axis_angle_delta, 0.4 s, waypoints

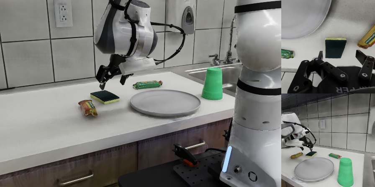R 536 163 70, 46 10 -88, -23 97 -1, 88. Camera -455 546 402, 84 -43 -32, -45 -89 0

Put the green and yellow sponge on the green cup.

position: 1.1 -0.3 -0.8; rotation: 0.17 0.16 -0.97 2.8; gripper: 8.8
